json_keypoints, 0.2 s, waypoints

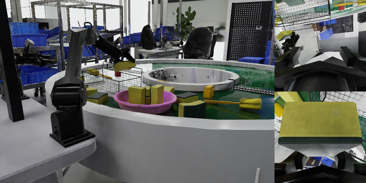R 492 -6 161, 78 -27 -56, 0 90 -44, 50. L 182 272 176, 98 -16 -11, 17 97 17, 85. Camera -315 -960 327, 65 72 -25, 74 -67 0
{"right": {"points": [398.7, 26.6, 228.6, 492.2, -37.6, 176.2, 492.1, 25.2, 145.6]}, "left": {"points": [64.1, 290.7, 189.2, 191.1, 323.0, 184.7, 172.7, 220.7, 167.1]}}

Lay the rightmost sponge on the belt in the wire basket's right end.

{"right": {"points": [399.0, 27.1, 188.6, 491.1, -33.6, 133.8, 491.8, 16.3, 108.2]}}
